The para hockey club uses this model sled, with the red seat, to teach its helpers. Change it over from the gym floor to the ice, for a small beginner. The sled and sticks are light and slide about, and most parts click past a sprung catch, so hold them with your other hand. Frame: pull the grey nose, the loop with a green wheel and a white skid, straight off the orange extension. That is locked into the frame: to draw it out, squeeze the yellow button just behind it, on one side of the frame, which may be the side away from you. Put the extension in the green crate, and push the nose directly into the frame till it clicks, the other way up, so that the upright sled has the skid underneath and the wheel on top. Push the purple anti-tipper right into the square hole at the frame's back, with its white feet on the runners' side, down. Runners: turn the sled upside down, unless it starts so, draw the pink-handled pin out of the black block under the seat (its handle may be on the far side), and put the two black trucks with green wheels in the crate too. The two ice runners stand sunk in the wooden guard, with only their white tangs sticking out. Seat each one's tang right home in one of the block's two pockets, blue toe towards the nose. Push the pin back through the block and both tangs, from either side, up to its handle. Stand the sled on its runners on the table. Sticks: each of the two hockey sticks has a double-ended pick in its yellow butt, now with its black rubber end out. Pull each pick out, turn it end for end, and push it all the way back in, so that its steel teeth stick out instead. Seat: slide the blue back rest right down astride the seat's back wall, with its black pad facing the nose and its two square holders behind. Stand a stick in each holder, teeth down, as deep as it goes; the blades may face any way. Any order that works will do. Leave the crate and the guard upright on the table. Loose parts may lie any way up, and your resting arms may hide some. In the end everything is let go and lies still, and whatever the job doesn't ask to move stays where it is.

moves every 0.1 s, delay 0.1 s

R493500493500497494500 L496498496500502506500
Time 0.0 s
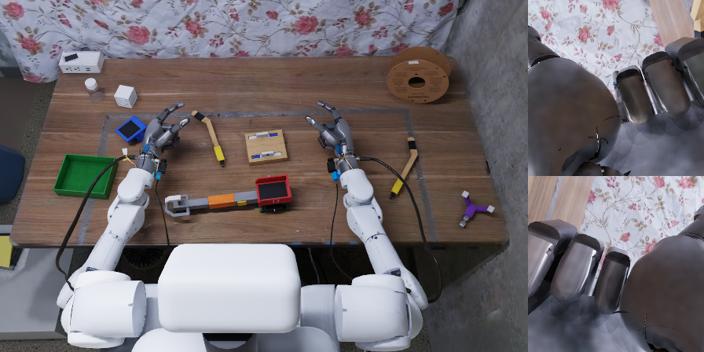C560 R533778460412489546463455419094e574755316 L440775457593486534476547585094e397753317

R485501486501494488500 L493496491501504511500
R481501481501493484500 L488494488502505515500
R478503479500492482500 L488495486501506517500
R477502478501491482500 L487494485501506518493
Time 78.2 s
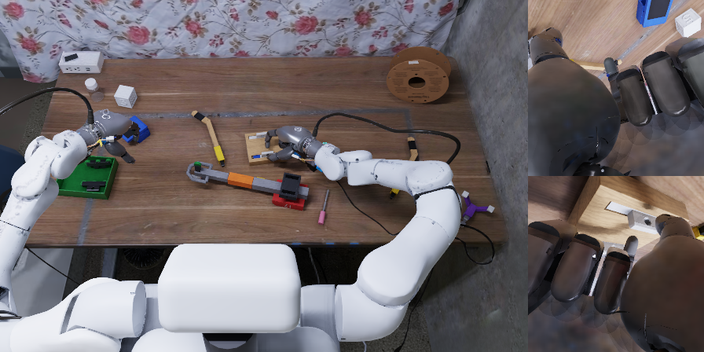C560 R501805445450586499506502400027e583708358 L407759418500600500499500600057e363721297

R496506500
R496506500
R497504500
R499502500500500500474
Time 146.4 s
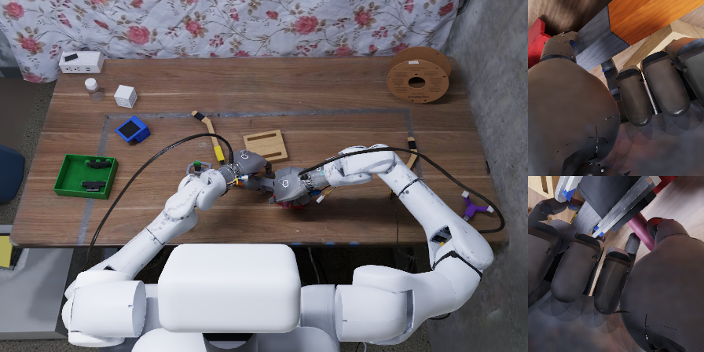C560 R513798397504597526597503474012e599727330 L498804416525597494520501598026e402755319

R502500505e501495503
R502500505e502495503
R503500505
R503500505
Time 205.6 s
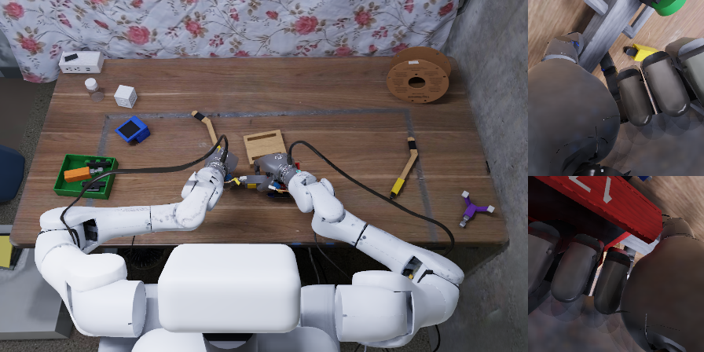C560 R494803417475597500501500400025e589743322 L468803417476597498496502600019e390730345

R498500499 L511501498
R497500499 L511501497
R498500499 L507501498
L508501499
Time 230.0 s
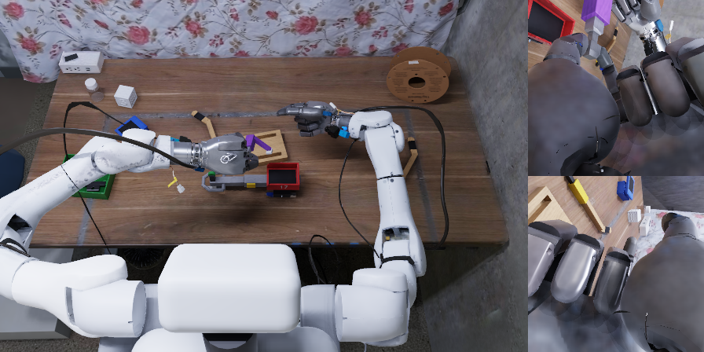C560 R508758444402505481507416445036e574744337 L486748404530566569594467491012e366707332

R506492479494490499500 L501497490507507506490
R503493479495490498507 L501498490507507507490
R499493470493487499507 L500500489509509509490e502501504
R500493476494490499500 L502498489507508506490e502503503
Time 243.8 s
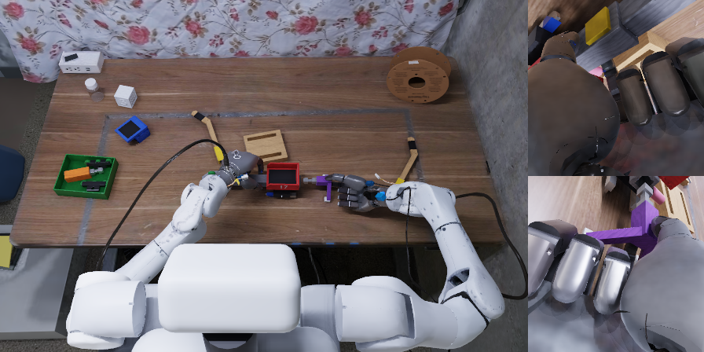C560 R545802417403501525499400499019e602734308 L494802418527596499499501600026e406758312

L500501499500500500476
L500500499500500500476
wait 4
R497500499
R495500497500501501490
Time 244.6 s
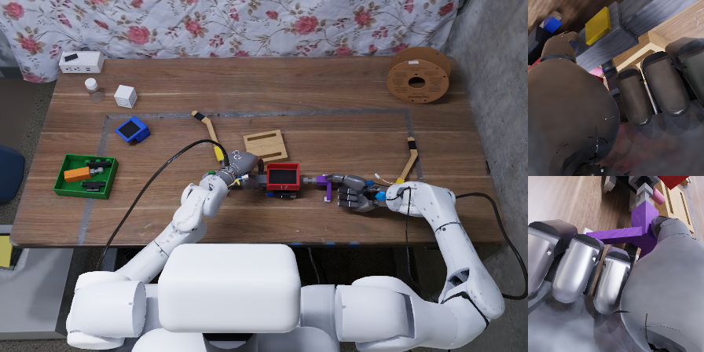C560 R544802417403501525499400499019e602734308 L494802417527596499499501600026e406759312

R493500497500502501490
R494500499
R493499500
R493499501
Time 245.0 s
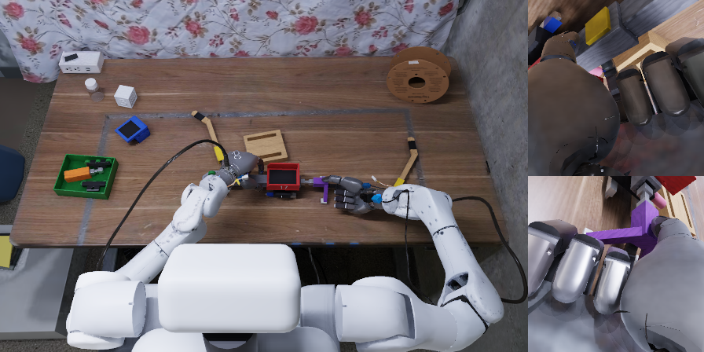C560 R542802416404500527499400500019e601736306 L494802417527596499499501600026e406759312

R493499501
R494499501
R494500501
R493500501
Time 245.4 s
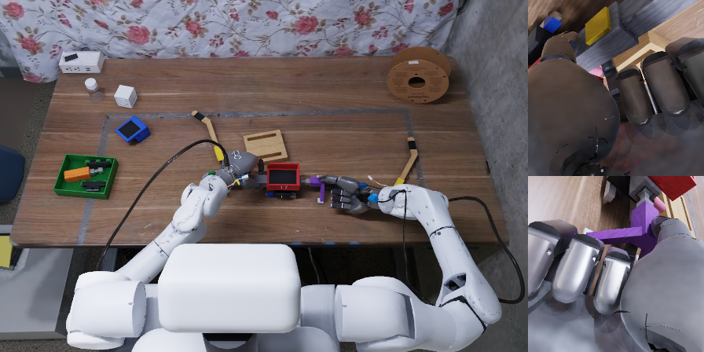C560 R539802416404500527499400499019e601736306 L494802417527596499499501600026e406759312

R493500500
R493500500
R493500501
R493500500
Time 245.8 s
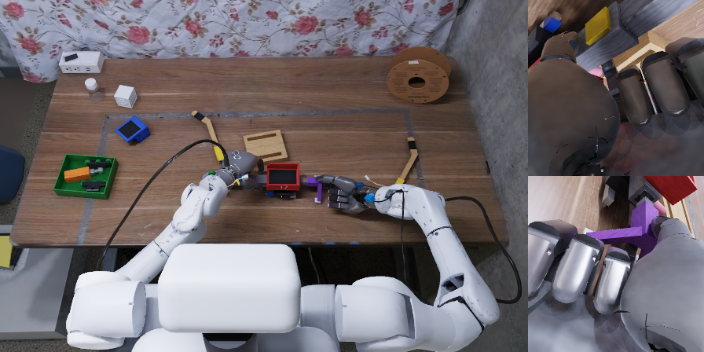C560 R537802416404501527499400499019e600737306 L494802417527596499499501600026e406758312

R491500500
R490500500
R490500499
R491499499
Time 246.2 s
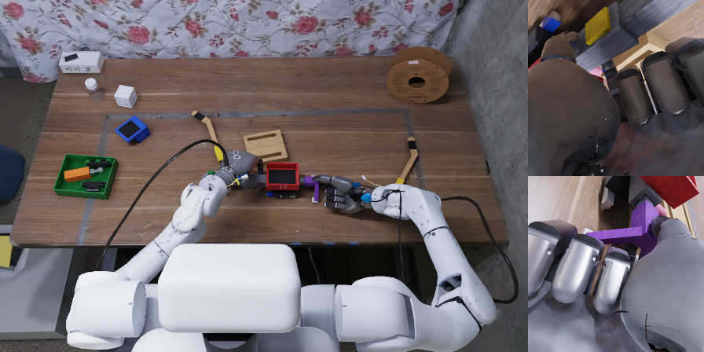C560 R535802416404501527499400499019e599738306 L493802418527596499499501600026e406758312

R491500500
R492500500
R492500499
R493500500
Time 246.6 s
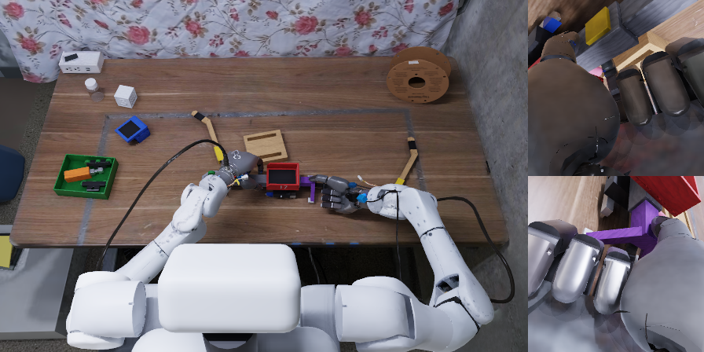C560 R532802416404501527499400499019e598739306 L494802418527596499499501600026e406758312

R492499500
R493500499
R500500500500500500490 L502501499
L503501499
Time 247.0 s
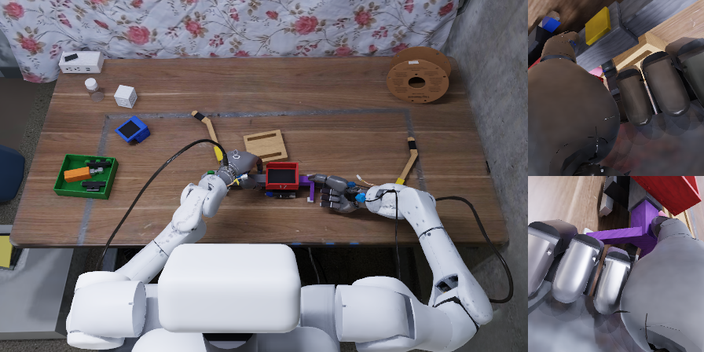C560 R532802417404501528499400499019e598740306 L493802418527596499499501600026e406758312

L503500499
L502500498
R499500500500500500523 L502500498500501500526
R499500500500500500523 L502500499500501500526
R499500500500500500517 L502500499500501500519
L497499503
L497499503
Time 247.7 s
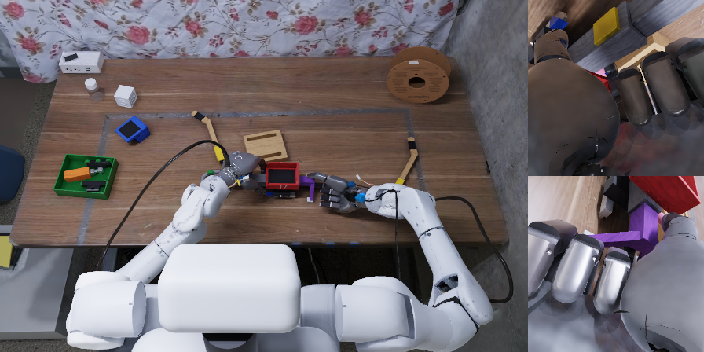C560 R532802417404501527499400499037e598740306 L495802417527596498500501600046e406758312

L497500503
L498500502
R515499496501499499500 L492487501
R529498492 L487473501500498500500
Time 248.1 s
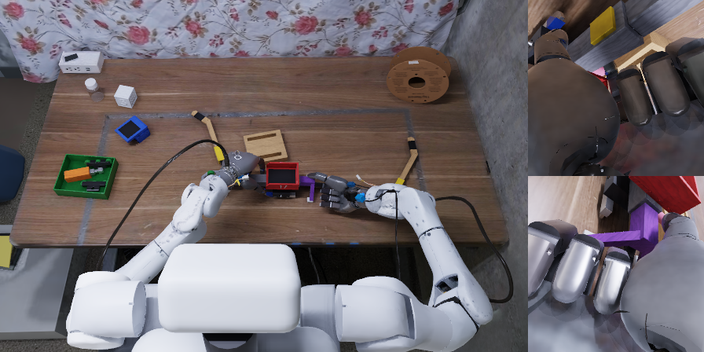C560 R532801416404500526500400499037e599738306 L493801417526596498500502600046e405758312

R531500494 L489474502
R522497497503496495500 L483481501501497500500
R516493498506492492500 L472484500500495500500
R515491500506493491500 L469485501500495500500
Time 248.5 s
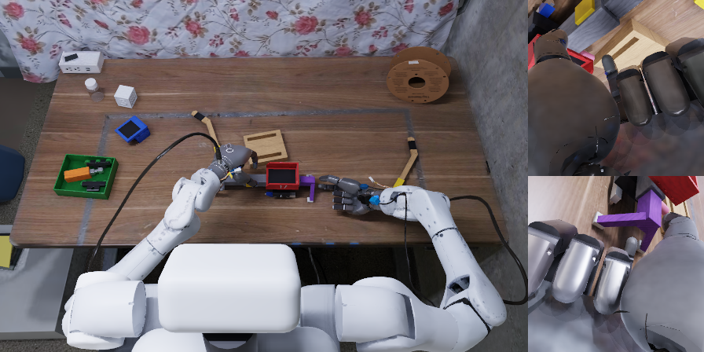C560 R542800414402505521493400494037e603733305 L486792418527596500495501600046e401757311

R510491500505493492500 L468489501500494500500
R506491501506492492500 L466493501500493500500
R505491502506492492500 L464494501499492500500
R503494501504495495500 L476497500499495500500
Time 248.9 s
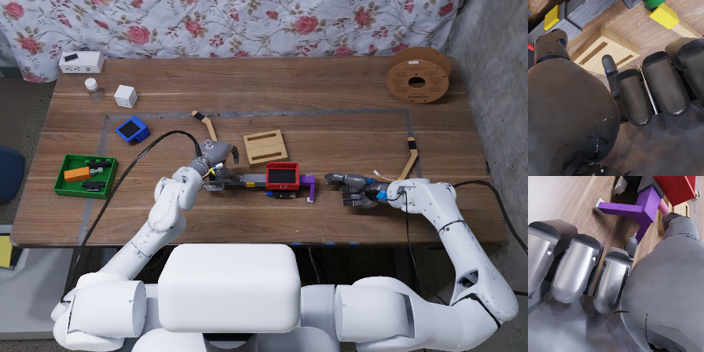C560 R545797414402515512484402485037e606728306 L472787419527596503485501599046e396755307

R504494501504495494505 L476496500500495500500
R504494500505493492505 L470495500500494500500
R505491502506492492500 L463494501500492500500
R504494501504495495500 L475497500500495500500
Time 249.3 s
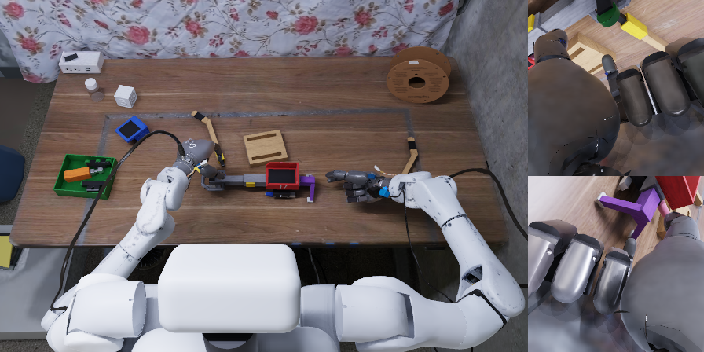C560 R546794414403523504477406477040e608725307 L461785420526596505477501597046e392754303

R504494501504495494500 L476498501500495500500
R504493500505493493500 L470497503500494500500
R505490502506492492500 L463496505500492501500
R504494501504495494500 L475498503500495501500
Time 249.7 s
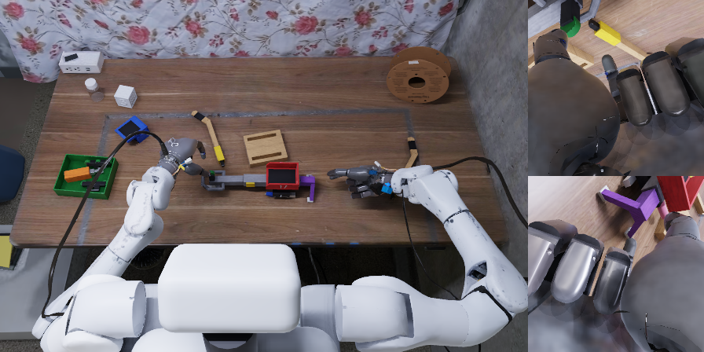C560 R548792415405532498471410468041e609722308 L449784421526596507469501595046e389752301

R504494501504494495500e500499501 L476500505499496500500
R504493500504493493500e500499501 L470501507499494500500
R505490503506493492500 L462500510500492501500
R503492502504495495500 L476501506500495500500
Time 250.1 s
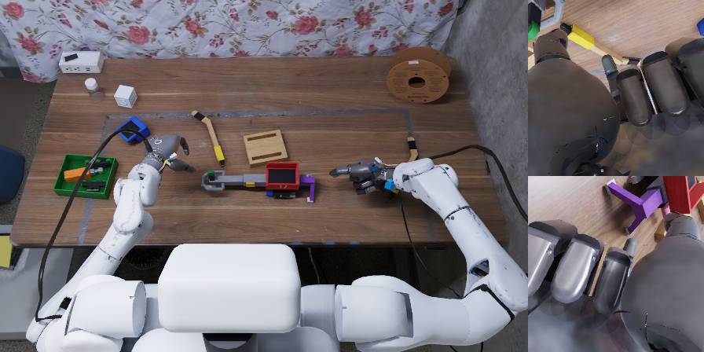C560 R549789415409540491466415460041e610720308 L438783424525596509461501592046e388751299

R505494502504495494505 L476503508500495500510
R504494500505493493505 L471505511500494500510
R505491501506492492500e501497499 L465505513500493500505
R504494501504495495500e499503499 L477503508500495500500
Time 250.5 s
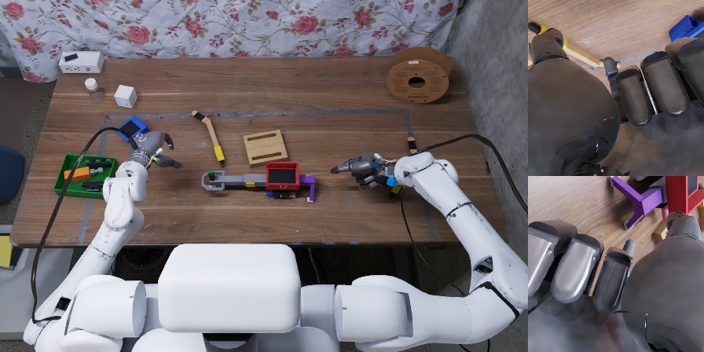C560 R551786415414549486463421451044e611717309 L427784428524596511454501589055e386750299

R503493502504495495500 L478504511500495501509e496496506
R504492501505493493500 L474506515500495500509e497496509
R505490502506492492500 L468507518500494500500
R504494501504495495500e499503499 L478504512500495501500
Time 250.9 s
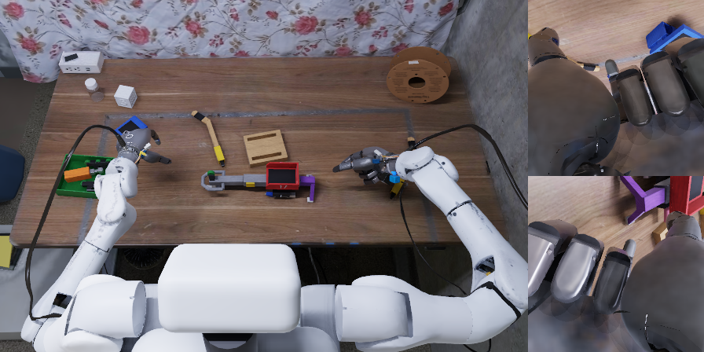C560 R552783416420557482461428442044e611716308 L417786434523596513448501585063e386749302

R504495500504495494500e499505498 L480504514500496500509
R503493500505494493500 L477507518500495500509
R504490502506492492500 L470509521500493500500
R504493502504495495500 L481505514500496500500
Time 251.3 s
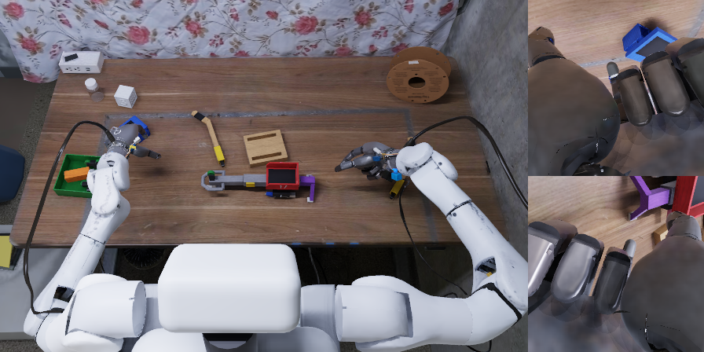C560 R553781416427565480461436434044e611715308 L407789440521597515441501581071e386749305

R505494501503495495505e499504498 L482506513500496500508
R505493500505493493505e499505498 L476507518500495500508
R504490503507493492500 L472509521499494500500
R503493501504495495500 L482505514500496500500
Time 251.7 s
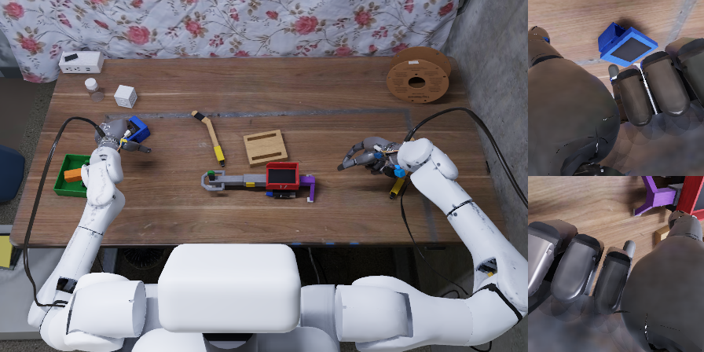C560 R555778416435573478462444427048e612715307 L397792446520597516436501576079e387749310

R504493501503495495500 L483505514500497499508
R506492501505493493500e499504498 L478508517500496499508
R506491502506492492500e499506497 L471509521500494500500
R502494502504495495500 L482505514500496500500
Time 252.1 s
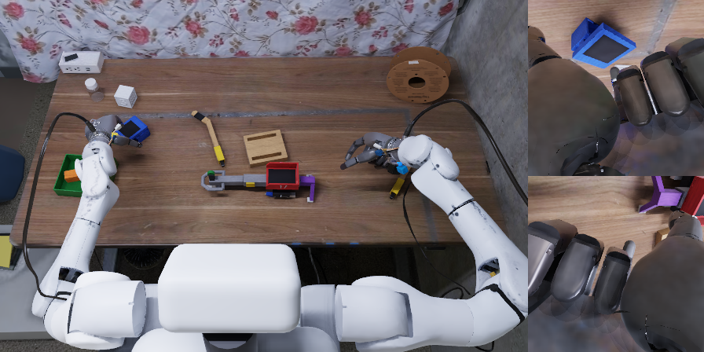C560 R557776417444580477464452420048e612714307 L388794453519597517431501572086e388748316

R503492502505494494500 L483506514500496500507
R506489501507491491500e501499496 L478508518500495500507
R506491501506493492500e499506496 L482507515500496499500
R504490502507492492505 L494502507
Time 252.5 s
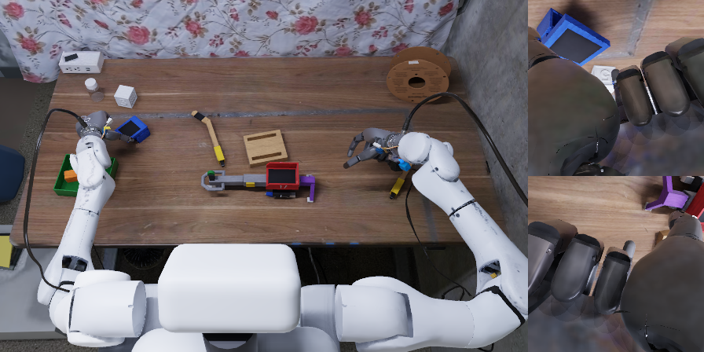C560 R558772417455587478468462413048e612713306 L380797458518597518426501568091e390747321

R505488501508489489505 L501500502
R509485502509488487500e501498496
R509485503509488487500e499505495
R506486502509488489500
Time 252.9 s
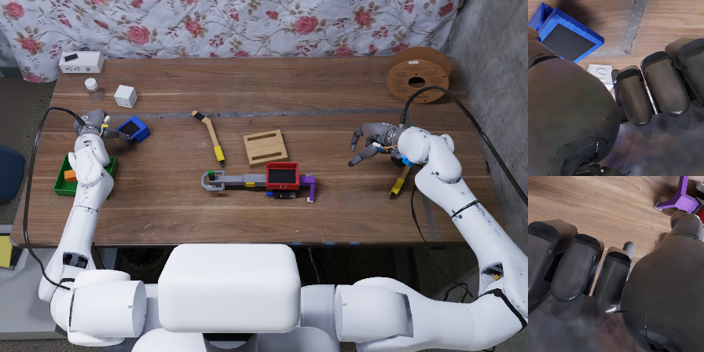C560 R561768418473595483478477405052e613713304 L379797459518597519426501568091e390747323

R506486502509489489500
R506491501506493492500e498508496
R505493501505494494505e496515497
R503492502505494494505
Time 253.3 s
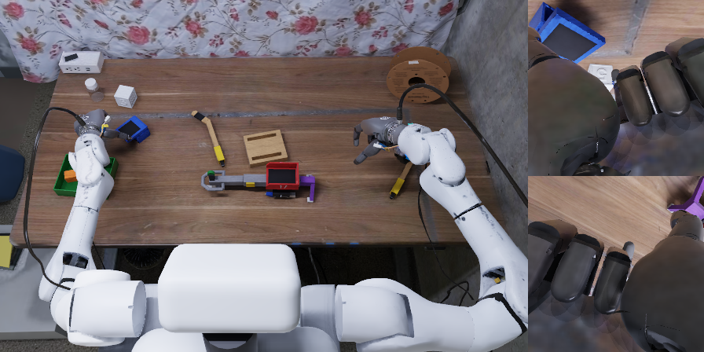C560 R562764418487599490489488401055e612714303 L380797459519597519426501568091e390747323

R506491503505494493500
R505493501504495495500e497509498
R505494501504495495500e496513498
R504493502505495495500
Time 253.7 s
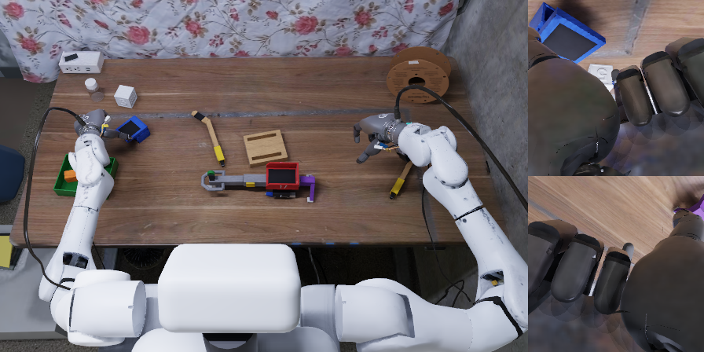C560 R564762418495600495497495400056e612716302 L380797459519596518426501568091e390747323

R504491503505495494500
R503495501502497497500
R502498500e498505500
R502499501e498506500
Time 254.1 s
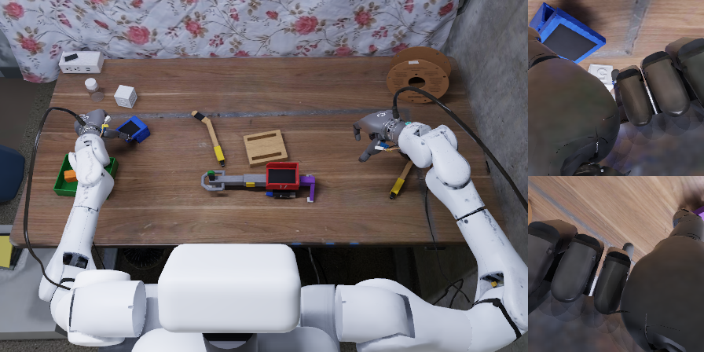C560 R565760418500600498502498400056e612717302 L380797459519596518426501568091e390747323

R501498502
R502499501
hold
hold
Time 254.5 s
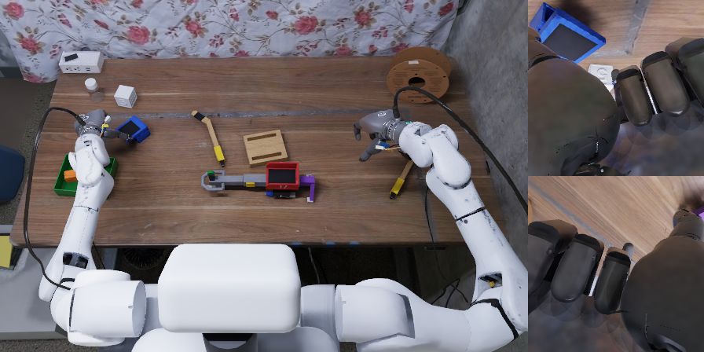C560 R565760419500600499501499400056e611718302 L380797459519596518426501568091e390747323

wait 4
L501508501
L502514502
L503516502
L502509502
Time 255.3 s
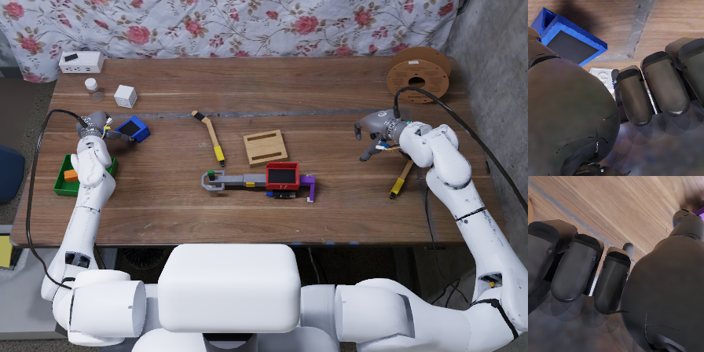C560 R565759419500600499501499400056e611718302 L380801460519597518427501568091e391747323

L502507502500499501495
L501506502500499501495
L502508501
L500507501
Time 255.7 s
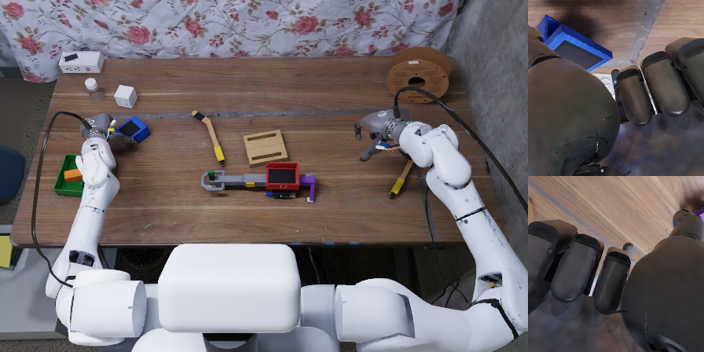C560 R565759419500600499501499400056e611718302 L381804460518597518426501567089e393748324

L501507501
L501507501
L500504501
L500501501500500500460
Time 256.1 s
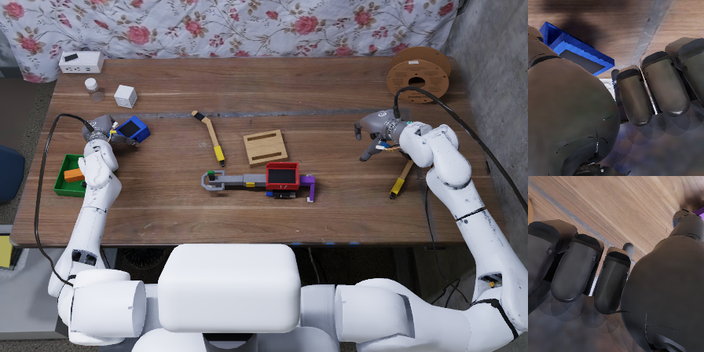C560 R565759419500600499501499400056e611718302 L382807460518597518426501567089e394748325

L499499501500500500460
L499499500500500500460
L500500500500500500460
L500500500500500500460
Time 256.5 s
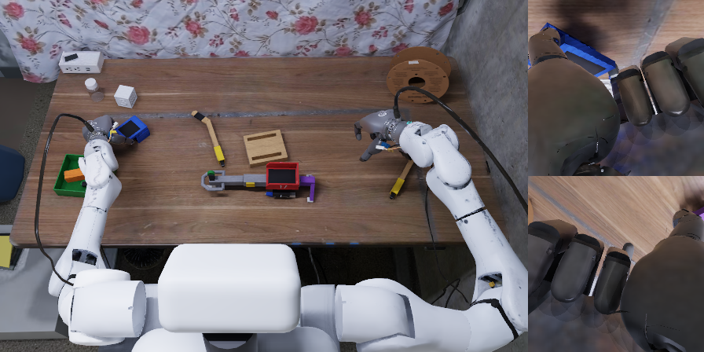C560 R565759419500600499501499400056e611718302 L382806461518597518426501567063e394748325

L499499500500500500460
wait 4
R493498502505498498500 L501485500
R487496504510496496500 L502470500500500499490
R487497502508496497500 L501471501
